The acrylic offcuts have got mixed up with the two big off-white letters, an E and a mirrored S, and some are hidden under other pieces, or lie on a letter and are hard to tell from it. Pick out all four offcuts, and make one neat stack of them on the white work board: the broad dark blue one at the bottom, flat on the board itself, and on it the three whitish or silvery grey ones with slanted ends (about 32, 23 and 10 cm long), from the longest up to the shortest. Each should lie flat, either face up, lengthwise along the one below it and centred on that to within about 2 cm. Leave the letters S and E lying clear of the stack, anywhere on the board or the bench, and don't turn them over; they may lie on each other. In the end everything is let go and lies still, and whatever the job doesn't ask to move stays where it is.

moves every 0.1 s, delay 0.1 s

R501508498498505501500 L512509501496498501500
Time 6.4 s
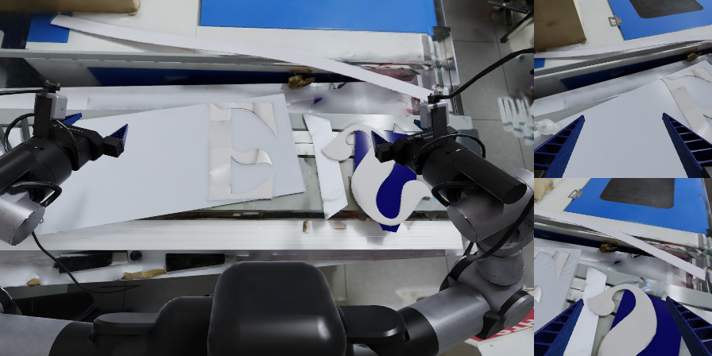C574 R581663325479561577596499527104e620662237 L421663326522558578597497475103e378652226

R502516496495509501500 L524517503491497502500
R502519495494509500500e505488492 L526518502491498503500
R502517495495509500500e505484491 L523515502493499502495
R501511496497505500500 L515512501495498501495
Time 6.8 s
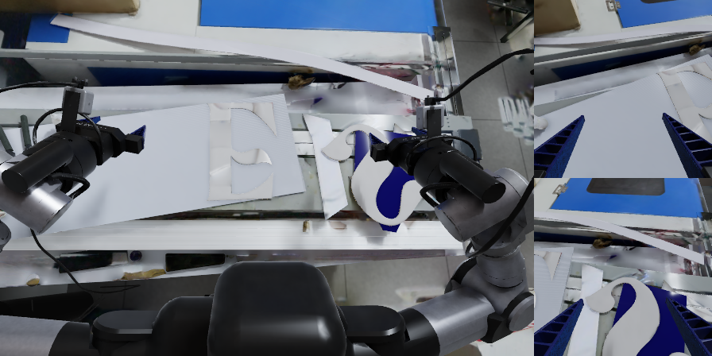C574 R582668324487565575599502515104e621660235 L430669327519567572598495479103e380640230

R501512497496506500500 L515514502493496502500e508516534
R502514497496508500500 L523516502492498502500e511533548
R502517495495508500500e502486496 L532514503492499501500
R502519494494510501500e502483496 L529516504491497501500
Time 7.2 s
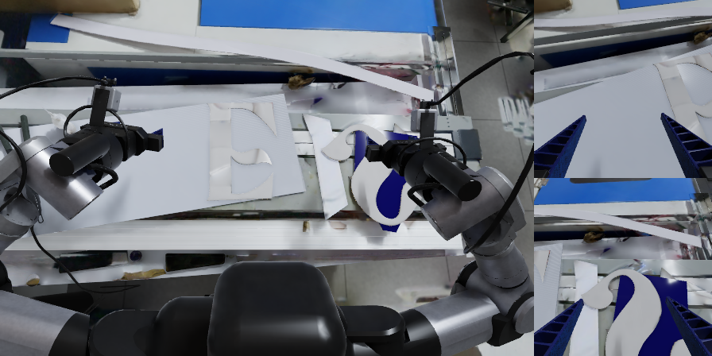C574 R583674323495569572600504504104e622656235 L438676328514575565599496484099e384641242

R502518494494509500500 L528516503492498501500
R502517495495509500500 L527516503492497502495
R503518495495510500500 L528518503491496502495
R502517495495509500500e499487503 L527517503491497502500
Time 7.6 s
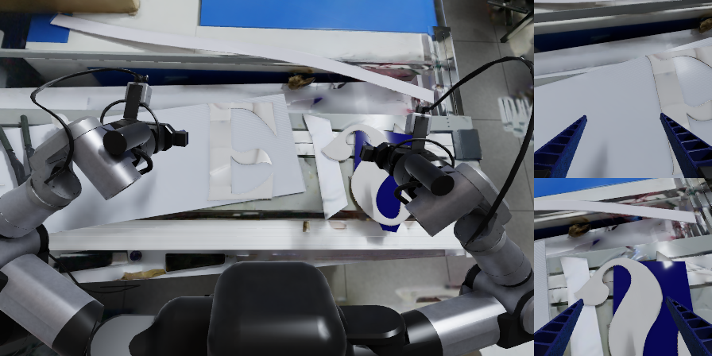C574 R584682320504575566599505488104e622652235 L449683329509583555599496490097e394647259

R502516495495509501500e499486504 L526517504491497502500
R502518495494510501500 L528518504491497502500e530493522
R503517495494509500500 L526517503491497501500e526489518
R502517496495509501500 L525517503491497502495
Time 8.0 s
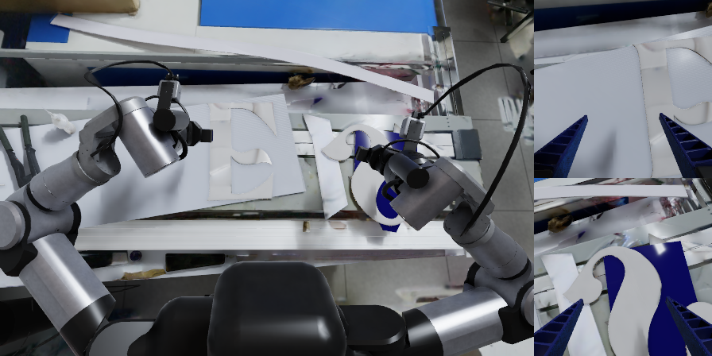C574 R585689318512580559596505474104e621649238 L460691331505590544600497495095e407647270

R503519496495511502500e497496509 L527520503491496502495
R503517496495509501500e497492507 L524517503492497502500
R504515496495509500500 L519515503494498501500e523492509
R503515496495510501500 L516514502495498501500e518490506
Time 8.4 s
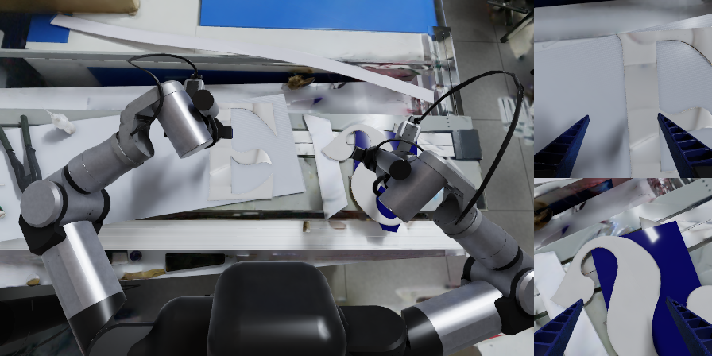C574 R586696316518584551592504460104e619648242 L471698332502595532600498499091e419647277

R501514497495508501500e497497507 L513513502496498502500
R502510498497506501500e498491503 L512510501497498501500
R503509498497505500500 L508508501
R503509497497505500500 L505507502e504495501
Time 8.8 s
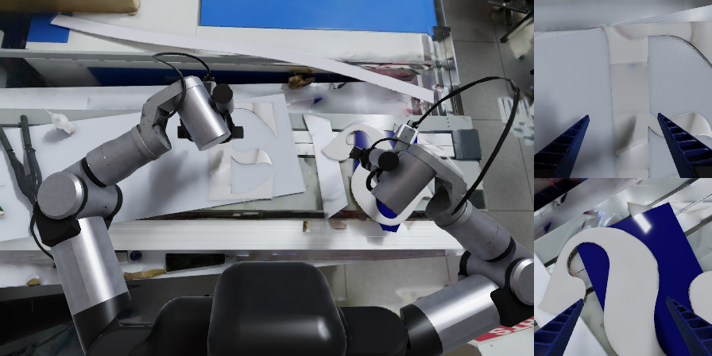C574 R586701315522587543587502451104e618648245 L476703333500596527600500502091e425646279

R502508498498505501500e498495503 L505508501e503493500
R502507499498505501500e499491502 L502505502
R503505499498504500500 L502505501499500500500
R502505499498503500500 L504505500
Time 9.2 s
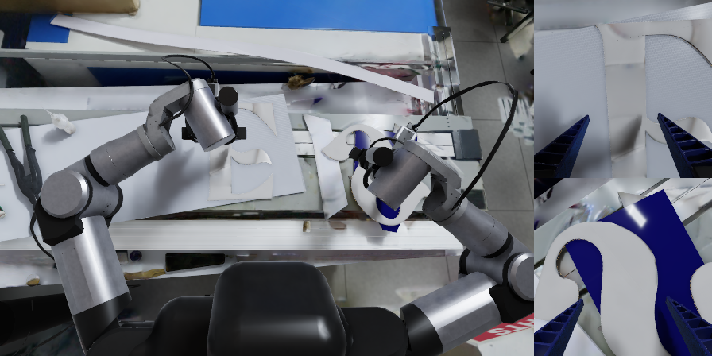C574 R587705314524589539584501445104e617647247 L478706333500596527600500502091e427644280

R501506498498504500500 L504505500
R501505499499503500500 L503505500
R501502500e500492500 L502504500e503495500
Re500491499 L501502500e502495500
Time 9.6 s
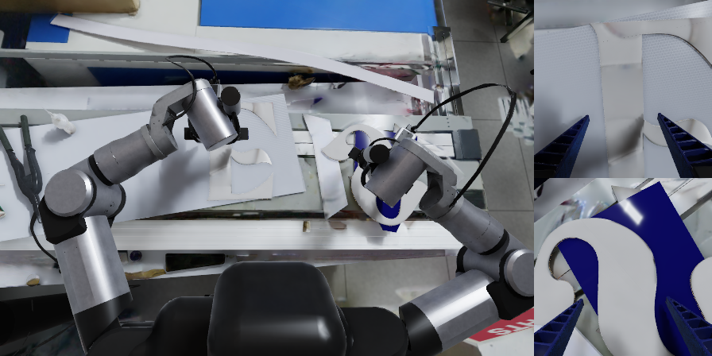C574 R587707313525590536581500442104e616648248 L479708333500596526600499502091e428645280

L499499502
hold
hold
hold
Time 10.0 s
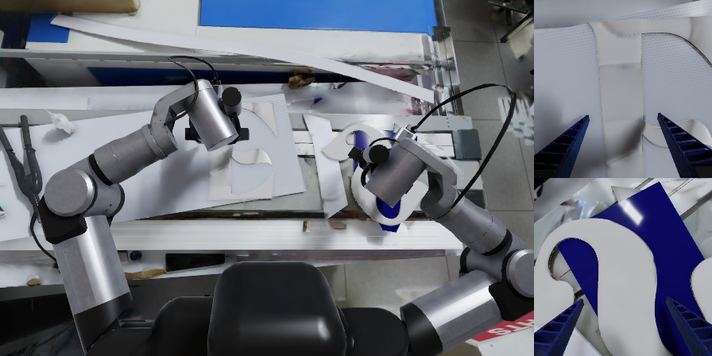C574 R587707313526590536581500442104e617646247 L479708333500596526600500502091e428644280

hold
R501503500
R501505500
R502506499500501500500
R502506499500501500495
R502506500500500500495e501494498
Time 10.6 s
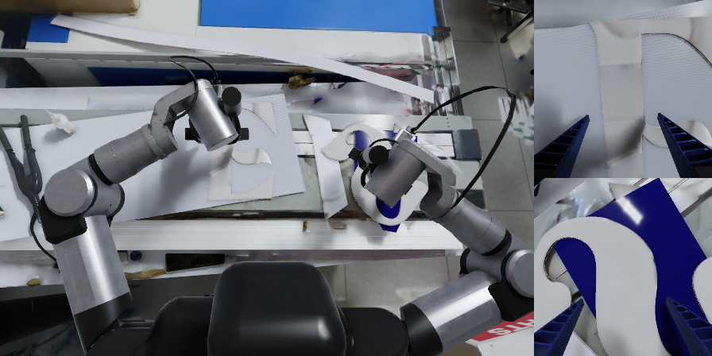C574 R587708313526590536581500441103e617646247 L479708333500596526600500502091e428644280

R501505500e500493498
R500505499
R500506499
R500505500
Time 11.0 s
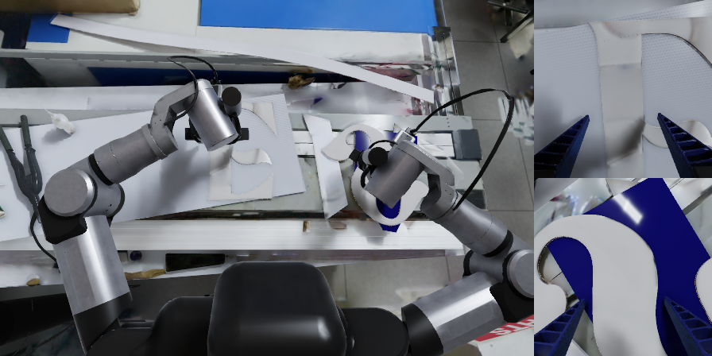C574 R588711313526590536580501441099e617645246 L479708333500596526600500502091e428644280

R499505500
R499506500
R498506499
R500500500500500500500
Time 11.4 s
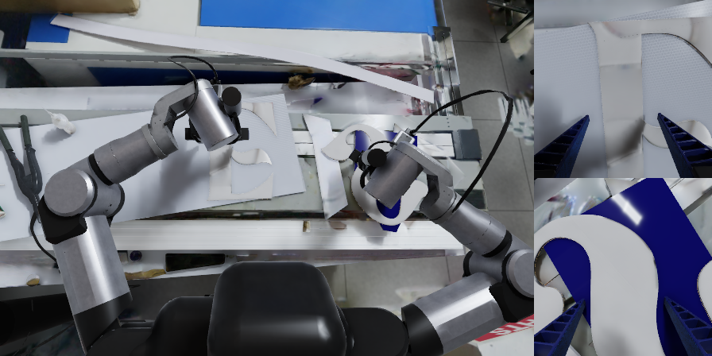C574 R589712314526589536580501440099e617645246 L479708333500596526600500502091e428644280

hold
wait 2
R500502500500500500495
R500503500500500500495
R500503500500500500463
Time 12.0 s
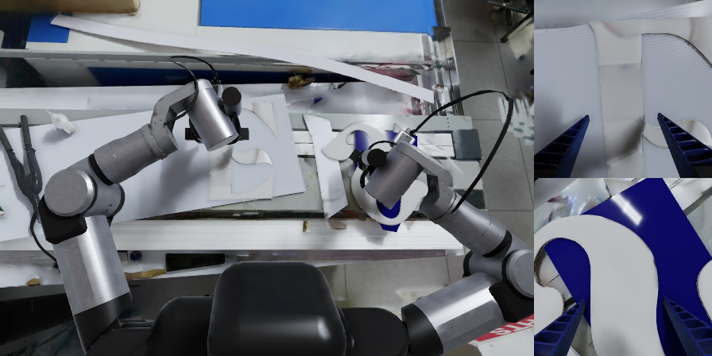C574 R589712314526589536580501440096e617645246 L479708333500596526600500502091e428644280

R499502499500500500465
R499502499500500500478
R499502499500500500478
R499502499500499500478
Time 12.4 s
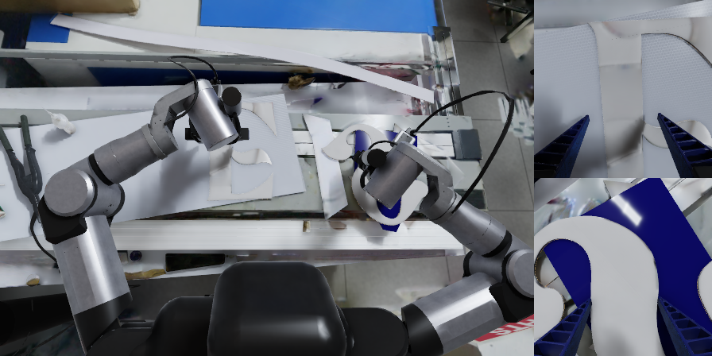C574 R589712314527589537580501440083e617645246 L479708333500596526600500502091e428644280

R498497499
R498491499
R499479499
R501468502
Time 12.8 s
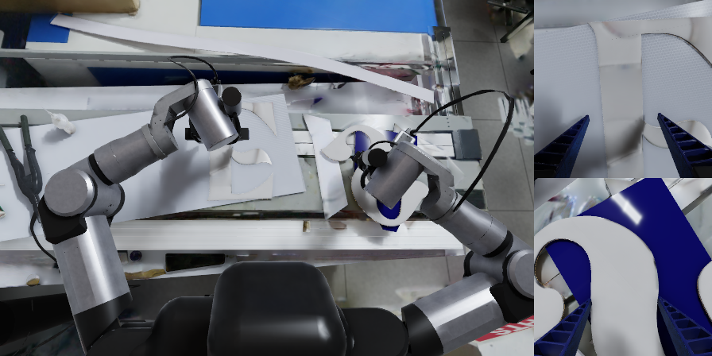C574 R588710313526590536580500441083e617645246 L479708333500596526600500502091e428644280

R501478503
R501492503
hold
hold
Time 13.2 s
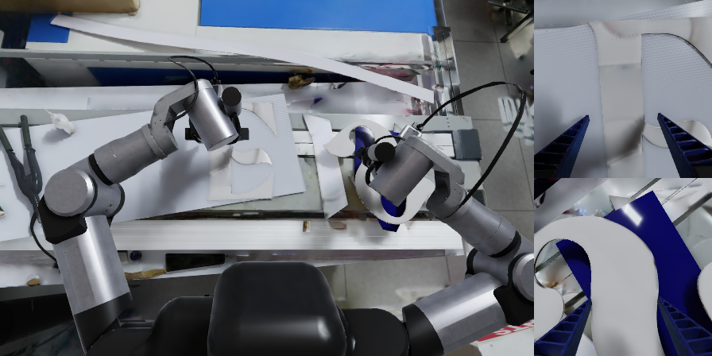C574 R588703314526589537581501441083e617642246 L479708333500596526600500502091e428644280

L499502499499499500500
L499505499
L499506498
L499507498500499500500
L499508498
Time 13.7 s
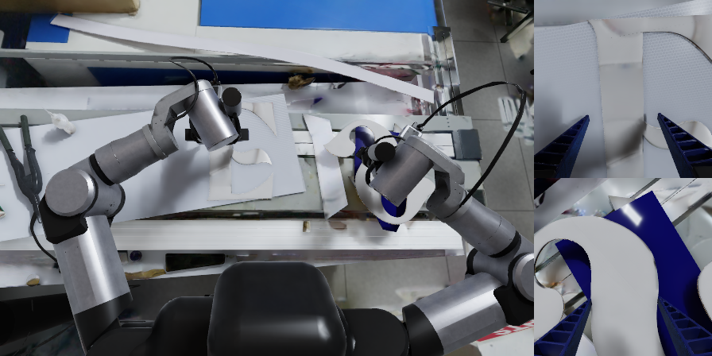C574 R588703314526589536581501441083e617642246 L479709333500597526600500503091e428645280

L499507499
L498507499
L499507500500499500500
L498507499
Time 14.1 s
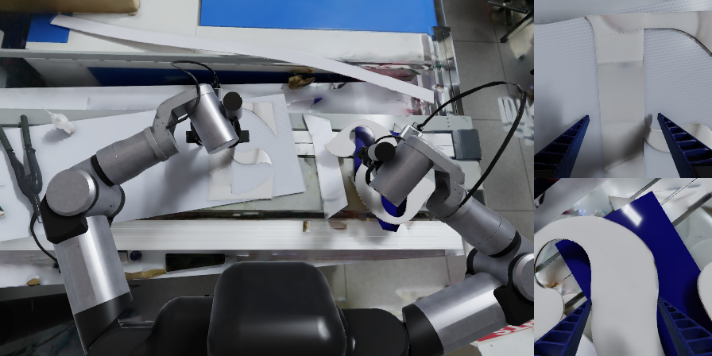C574 R588703314526589537581501441083e617642246 L479711333499596526600500503091e427646280

L499506499
L499507499e500498500
L499506500
L499506500
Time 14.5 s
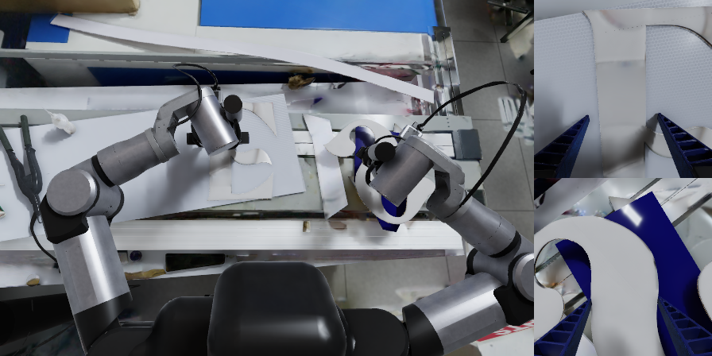C574 R588703314526589537581501441083e617642246 L479713333500596526600499504091e427646280

L500500500
hold
hold
hold
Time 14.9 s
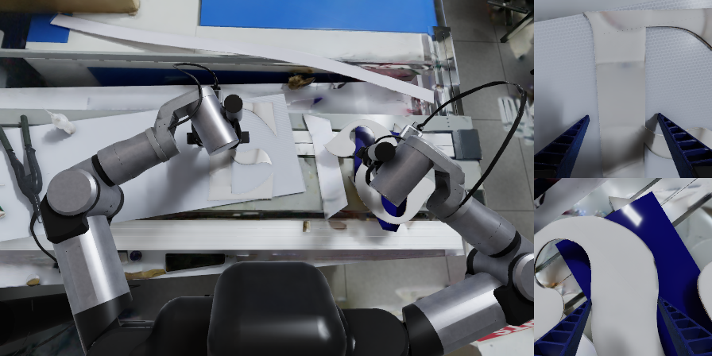C574 R588703314526589537581501441083e617642246 L479713333499596526600500504091e428645280

L500502500500500500483
L500503500500500500483
L500503500500500500460
L499502499500500500464
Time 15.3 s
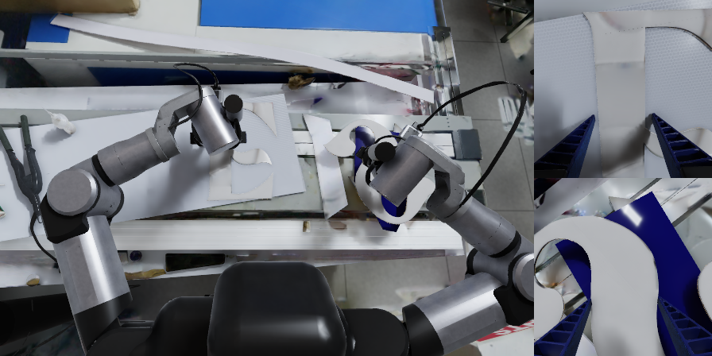C574 R588703314526589537581501441083e617642246 L479713333499596527600499504069e428645280

L499502499500500500478
L499502499500500500481
L499502499500500500481
L499502499500500500481
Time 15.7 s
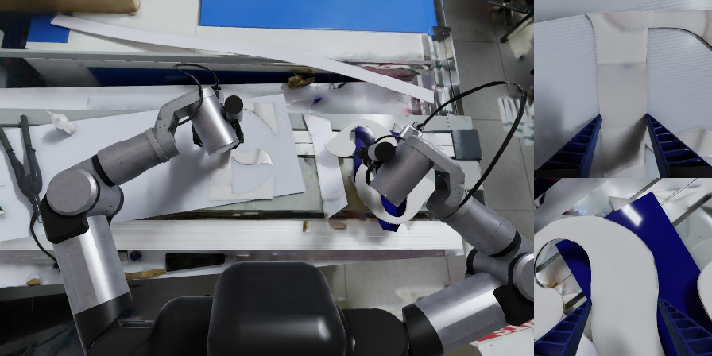C574 R588703314526589537581501441083e617642246 L479713333500596527600499503060e427645280

L499497499
L499491499
L499478500
L501467503
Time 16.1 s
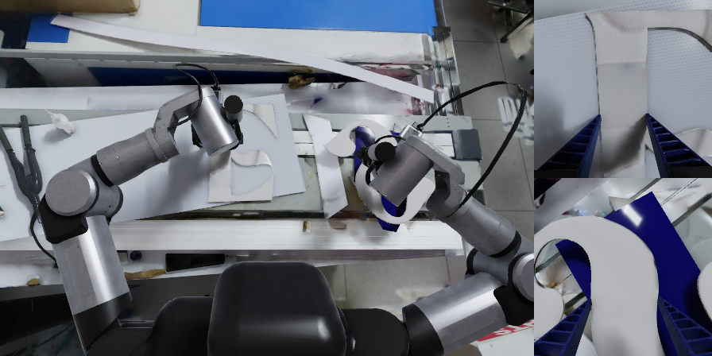C574 R588703314526589537581501441083e617642246 L479712332499597526600500503060e427645280

L501477503
L500492502
L499498501
hold
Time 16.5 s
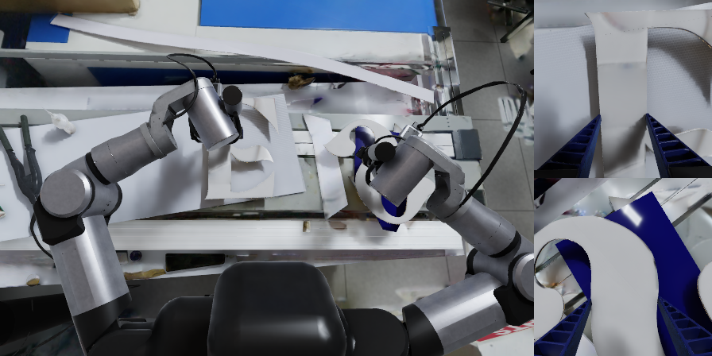C574 R588703314526589537581501441083e617642247 L479705333499596527600500503060e427641279

hold
R487500500499497500490 L485499498500499500490
R475500500499494500490 L471499496500498500490
R468501500500493501490 L464500495500497500490
R480501499500495500490 L481500496
R480501499500495500490e494495508 L481500497
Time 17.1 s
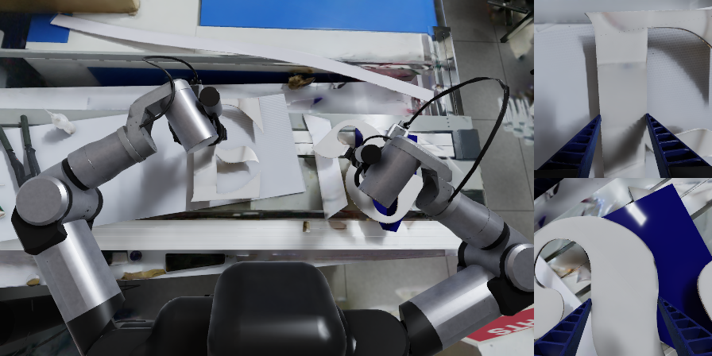C574 R580702314524589538584501446083e614644251 L468705331498596527600500507060e418641276

R473501499500493500490e492494512 L472499495500499500490
R467502499500492500490 L464500495500497500490
R479502498499495500490 L481500496
R480501498499495500490 L480500496500498500490
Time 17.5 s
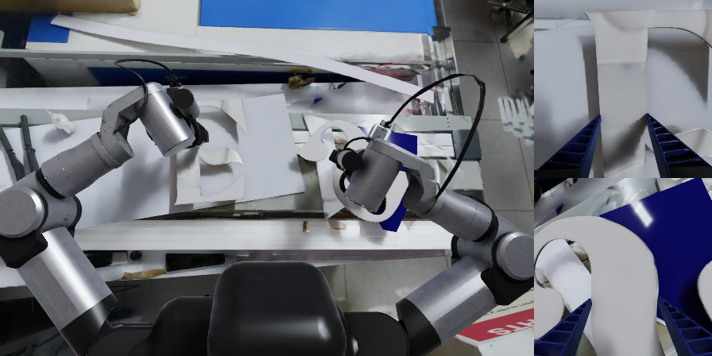C574 R570702314521589540588501453083e611643256 L457704329498596526600500509060e410640271

R474501498499493500490e490494512 L472499495
R468502499500492500490e487492514 L464500495500498500490
R480501499500495500490 L481500497
R479501498499495500490 L481500497500498499490
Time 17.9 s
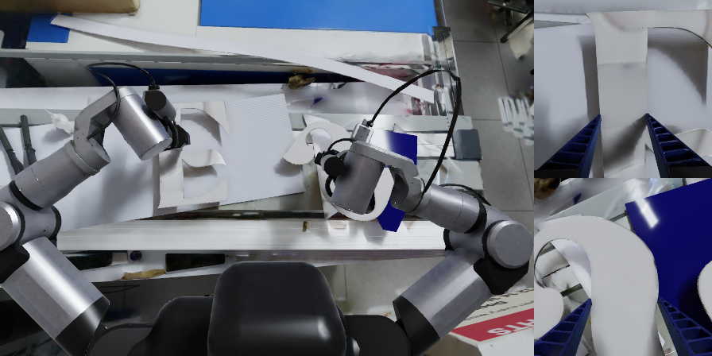C574 R561702314518589541592500460083e606641260 L446704327497596526599500512060e402639266

R473501498499493500490 L473499496
R468502499500492500490e485494514 L463500495500497500490
R482502499500496500490e491490507 L480500497
R479501498499495500490 L481501497500499500490
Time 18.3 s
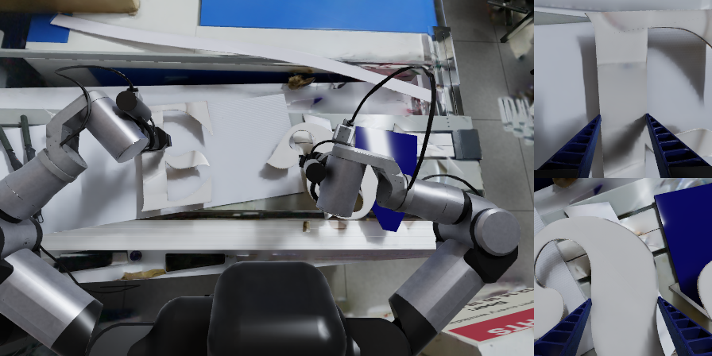C574 R551702313514589543595500468083e601641265 L434704325497597526599500515060e396638260

R469501498499492500490 L474502496500499500490
R470501499499493500490 L472502496
R472501499500493500490 L480504497500498500490
R467501499500492500490e479491513 L482506498
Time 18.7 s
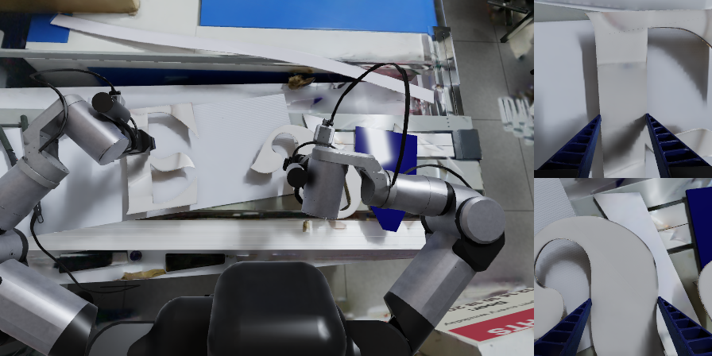C574 R540702313510590543597500477083e595640270 L425705323496597526599500517060e392638254

R470501499499493500490e481488510 L485506497
R471501500500493500490 L490508498
R467502500500492500490 L494510499
R470501499499493500490 L495510499
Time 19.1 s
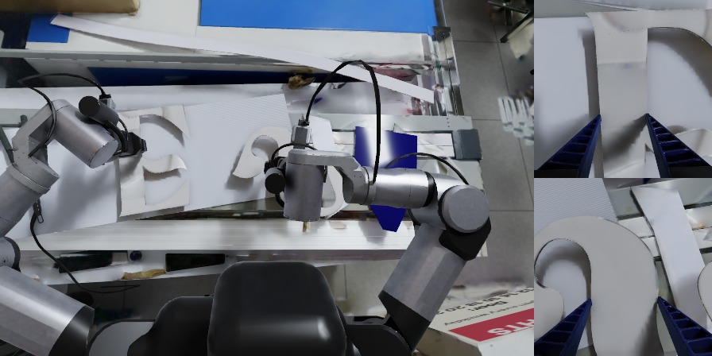C574 R527702312505590544599500488083e587637274 L419708322496597526598500517060e390638251

R471500500499493500490 L495510499
R467501499500492500490e476493508 L495511499
R470501499500493500490e479492506 L496509499
R471501499499493500490 L498505500
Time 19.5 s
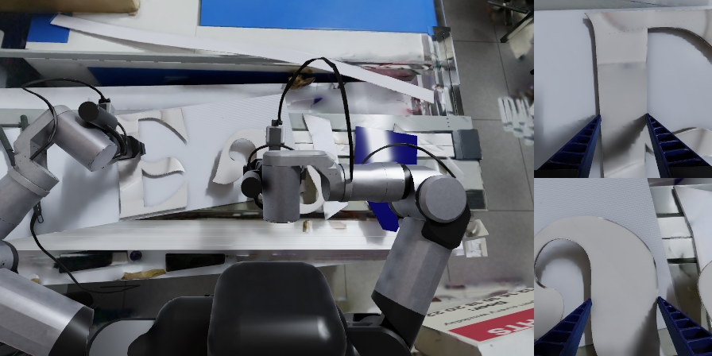C574 R514702312500590545600500499083e577637278 L417712322496597526598500518060e389639250

R467502499499492500490
R471502498499493500490
R471501500500494500490 L500500500500500500520
R466501500500493500490 L500500500500500500520
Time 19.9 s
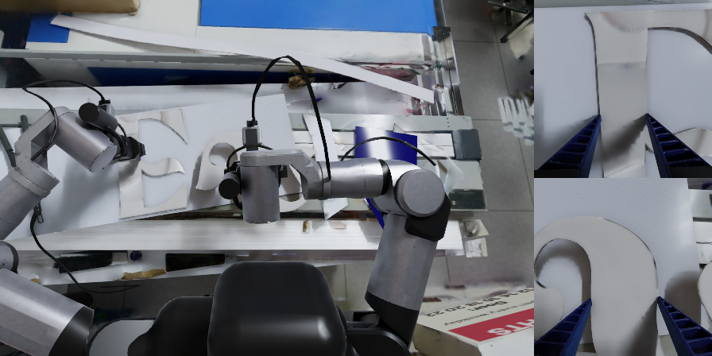C574 R502702312496590544600500509083e568636280 L417713322496597525598500517062e389639250

R470501499500493500490 L500500500500500500515
R471500500500493500490
R467501500499492500490
R470501499499493501490 L500499500
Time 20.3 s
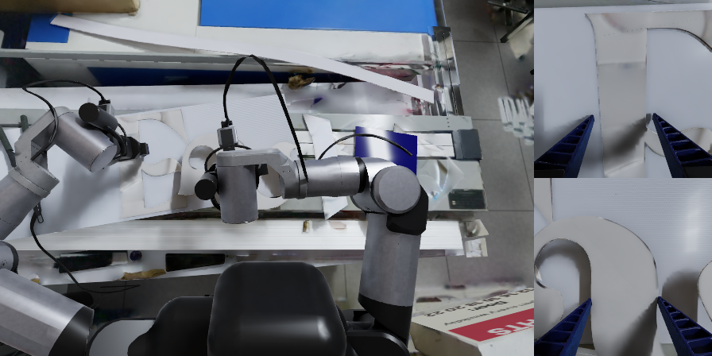C574 R489702311491590543598500521083e558636281 L417713322496597526598500517078e389639250

R471501500500494500490 L499488500
R466500499500492500490 L497477499
R470501499500493501490 L497476501
R471501500499494500490 L492477499502502500500
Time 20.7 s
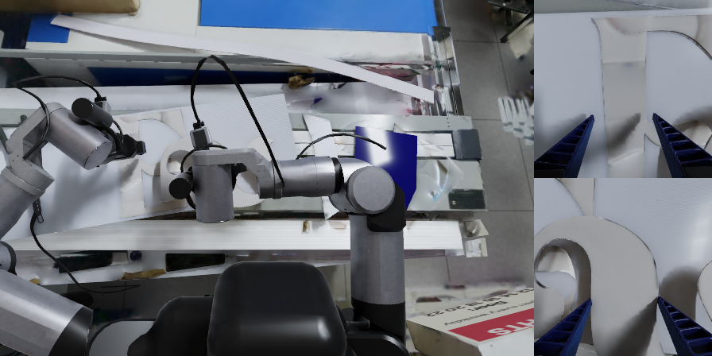C574 R476702311487590542595500531083e548637281 L416707321496597525598500517078e388637249

R466500500499492500490 L487475497502504500500
R470500499500494501490 L488478497502504500500
R472500499500495501490 L484480496502505499500
R467501499500492500490 L477478493502506500500
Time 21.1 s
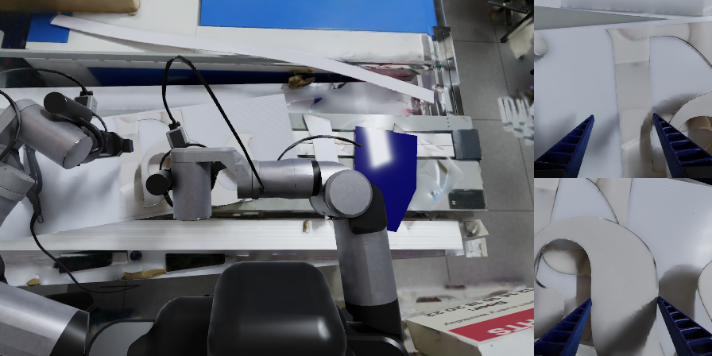C574 R464703310483590540592500540083e538638279 L412698320498596528599499511078e387633244

R470500499499493500490 L477479495502504500500
R475502499499495501490 L479481494502505500500
R475504500500496501490 L476479493503507500500
R477506499500496500490 L476480493503506499500
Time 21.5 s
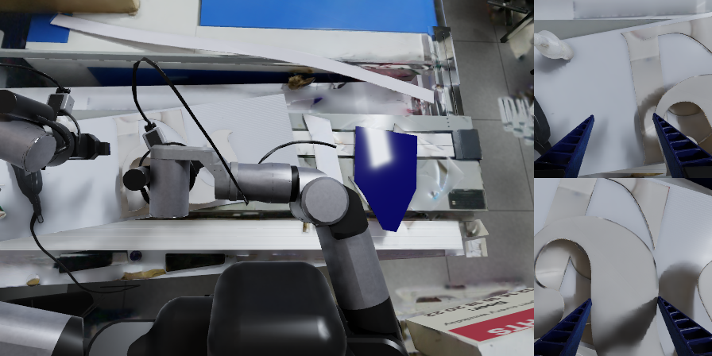C574 R452703310479590538587500549083e529639276 L402690316500595531600500501078e384630237

R481508500500497500490 L476480494502505499500
R485510500 L476479494502506500500
R488510500500498500490 L478481494503505500500
R493506500 L487488496502502500500
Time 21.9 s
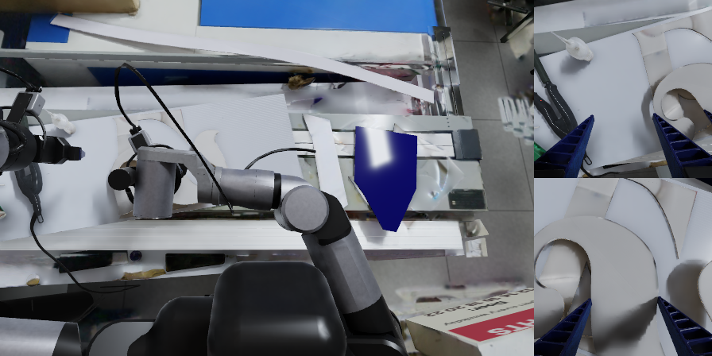C574 R445706310477590537585500553083e522641273 L392682313503594534600499491078e383627230

R495507500 L490490497501502500500
R495508500 L490490497501504499500
R496508499 L488489498
R498507500 L491491498501502500500
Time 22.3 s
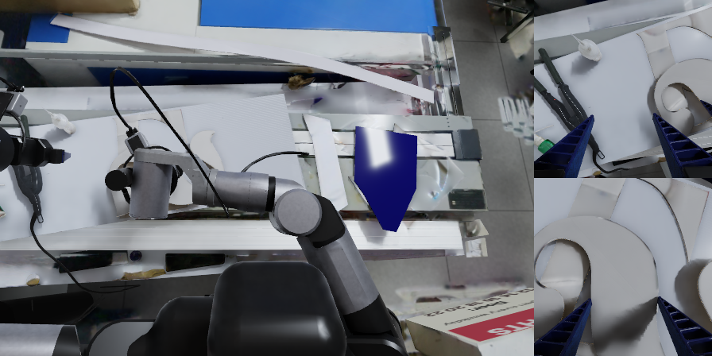C574 R443708310477590537585500553083e519642272 L387678312505593535599499487078e383626227

R498506499 L494492498
R497505498 L495494498
R497504499 L495495499501501500500
R498504500 L496495499
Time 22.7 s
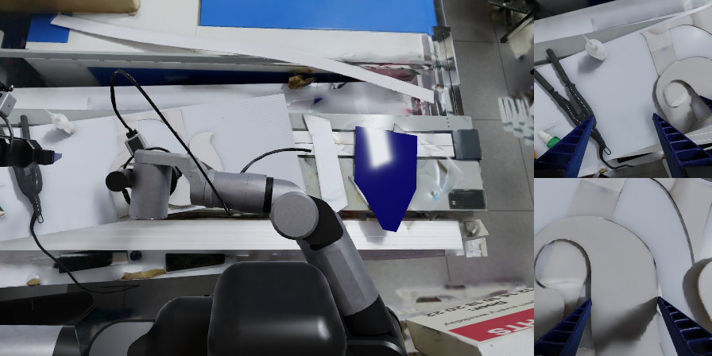C574 R442710310477590537584500554083e519641271 L384675311506593536599500485078e383625226

R499504500 L496495499501501499500
R499504500 L496495499
R498503499 L497496499500501500500
L500498500
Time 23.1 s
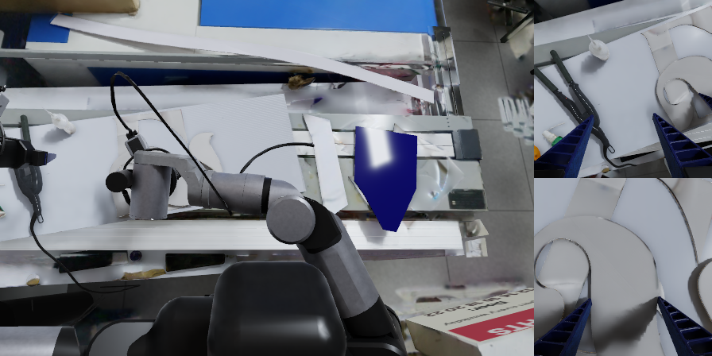C574 R442712310477590537584500554083e518639270 L383674310507593536599500483079e383625226

hold
hold
hold
hold
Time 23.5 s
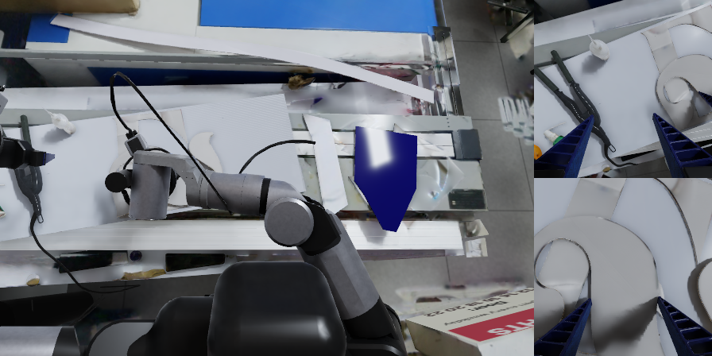C574 R441712310477590537584500553083e517638270 L383673310507593536598500483079e383625226

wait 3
R500500500500500500518
R500500500500500500518
R500500500500500500513
hold
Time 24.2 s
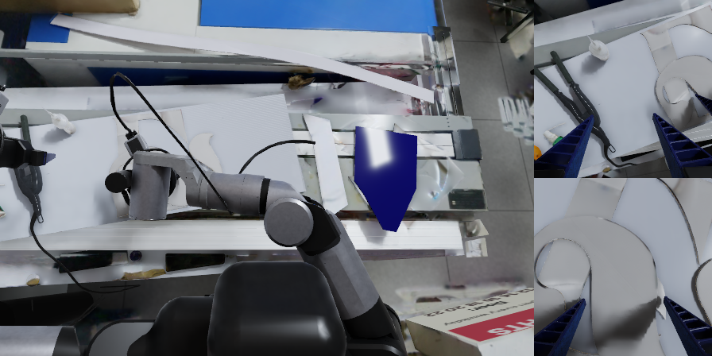C574 R441712310477590537584500554099e518638270 L383673310507593536598500483079e383625226

hold
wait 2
R509484498499501500500
R518468496
R527475495499503500500
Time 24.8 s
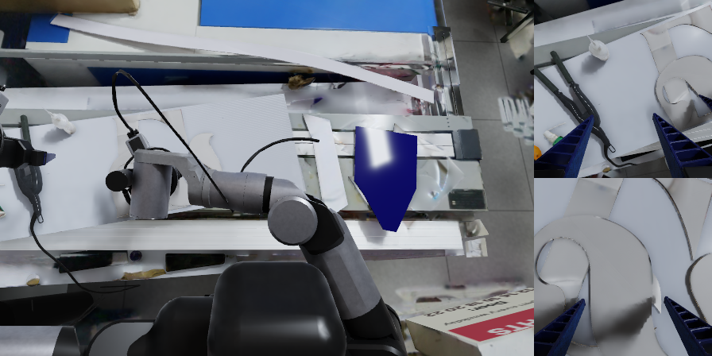C574 R444708309477590536585500552100e520636271 L383673310507593536598500483079e383625226

R532492490498503499500
R535499489497502499500e533503515
R535500491497503499500e534507514
R534501490497503499500
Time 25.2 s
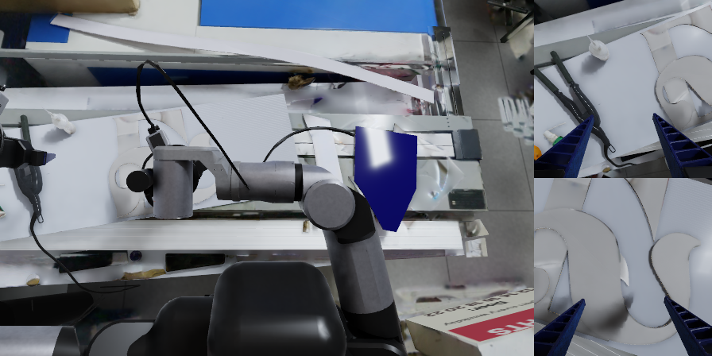C574 R457703307480591535588501547100e533632276 L383673310507593536598500483079e383625226

R535500490498503499500
R522500494
R522500493498501499500e521507505
R530500491497503500500e528507505
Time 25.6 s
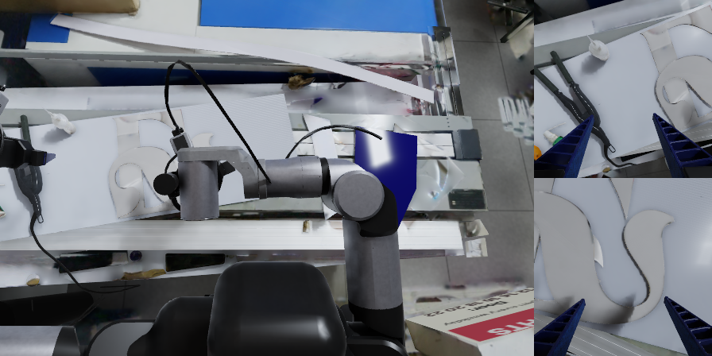C574 R469703305482593533590501543100e544632279 L383673310507593536598500483079e383625226

R536500492497504500500
R522500494
R522500494499501499500
R531500492498503499500
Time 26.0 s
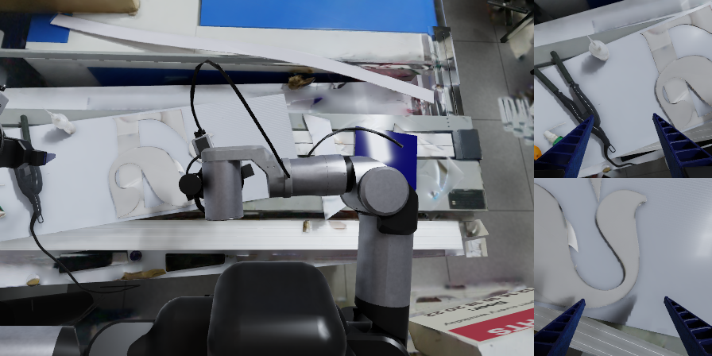C574 R481703303484594531592503539100e554633281 L383673310507593536598500483079e383625226

R537500492498504499500
R522500494
R522500493498502500500e520506498
R531500492497503500500e527506496
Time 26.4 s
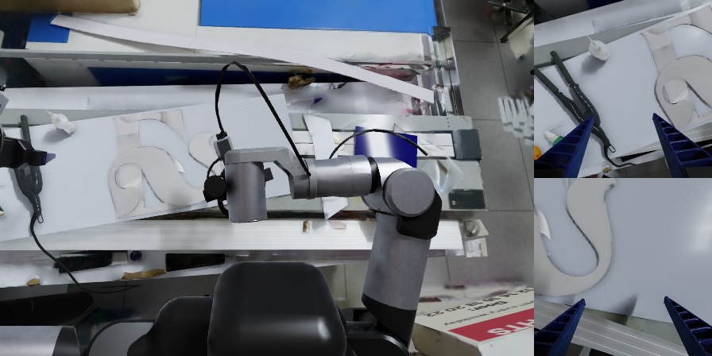C574 R492703301486595529594503535100e564633280 L383673310507593536598500483079e383625226

R537500492498504499500
R522500494
R522500494498501499500
R531499492497503499500
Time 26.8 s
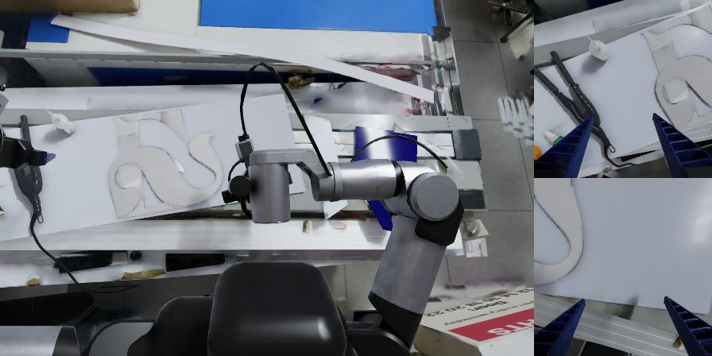C574 R504703299488596527595503530100e574634278 L383673310507593536598500483079e383625226

R537499492498504499500
R522500494
R523501494499502500500
R531500492498503500500
